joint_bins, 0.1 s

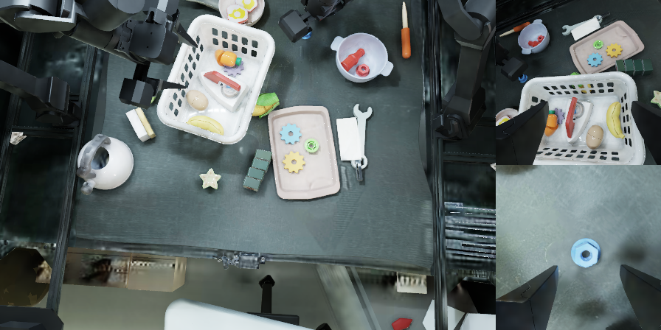R joints -34 117 89 -54 2 15, 240 -123 54, 11 9 -99, 64 -77 0, 52. L joints 0 71 80 -56 0 21, 5 130 288, 1 -68 -73, -94 25 -24, 69. Camera -294 13 896, 20 1 -98, 3 -100 0

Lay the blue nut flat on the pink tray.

128 129 126 131 128 128 155 128 128 128 128 128 128 205
